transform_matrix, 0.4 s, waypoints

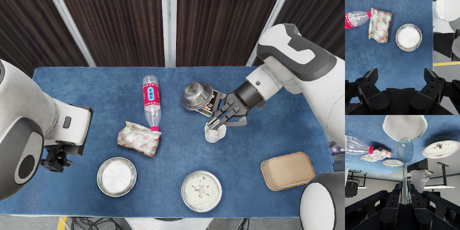R 475 -101 191, -58 67 -47, -75 -66 0, 8. L 337 257 310, 2 3 -100, -100 2 -2, 85. Camera 207 -3 886, 37 4 -93, 11 -99 0
right matrix: 0.310 -0.753 -0.580 0.475 -0.352 -0.658 0.666 -0.101 -0.883 -0.002 -0.469 0.191; gripper: 0.008
left matrix: -0.018 -1.000 0.024 0.337 -0.999 0.018 0.027 0.257 -0.027 -0.024 -0.999 0.310; gripper: 0.085

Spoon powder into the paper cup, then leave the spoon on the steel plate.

right matrix: 0.396 -0.752 -0.527 0.449 -0.448 -0.659 0.604 -0.056 -0.802 -0.003 -0.598 0.208
left matrix: -0.018 -1.000 0.024 0.330 -0.999 0.018 0.027 0.311 -0.027 -0.024 -0.999 0.320
